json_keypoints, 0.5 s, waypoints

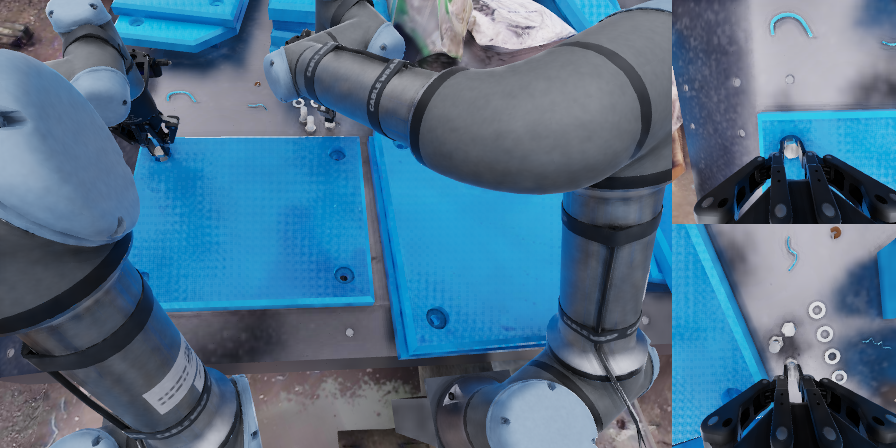R 667 -79 39, -4 1 -100, 92 -39 -4, 16. L 584 296 52, -5 -2 -100, -6 -100 3, 25. Camera 61 6 753, 41 -9 -91, -10 -99 5
{"right": {"points": [671.5, -79.9, 158.7, 650.2, -72.3, 39.5, 683.3, -86.3, 38.1]}, "left": {"points": [589.8, 298.7, 172.3, 582.8, 273.6, 53.1, 585.4, 318.2, 51.9]}}

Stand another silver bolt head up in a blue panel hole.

{"right": {"points": [671.6, -81.1, 175.1, 658.5, -75.3, 55.5, 676.8, -83.2, 54.8]}, "left": {"points": [589.9, 299.0, 171.8, 582.5, 267.0, 52.8, 585.8, 324.7, 51.2]}}
